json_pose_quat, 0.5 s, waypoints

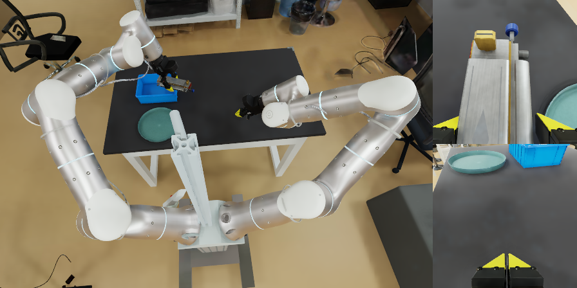R 543 -197 48, 19 68 -71, 96 -26 1, 0. L 708 136 141, -13 -32 -94, -92 38 0, 64. Camera -173 -29 1036, 48 -3 -88, -9 -100 -2
{"right": {"position": [0.543, -0.197, 0.048], "rotation": [0.229, -0.734, -0.562, -0.304], "gripper": 0.000}, "left": {"position": [0.708, 0.136, 0.141], "rotation": [0.144, 0.546, -0.819, 0.099], "gripper": 0.064}}

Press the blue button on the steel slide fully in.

{"left": {"position": [0.771, 0.234, 0.128], "rotation": [0.151, 0.526, -0.831, 0.095], "gripper": 0.022}}
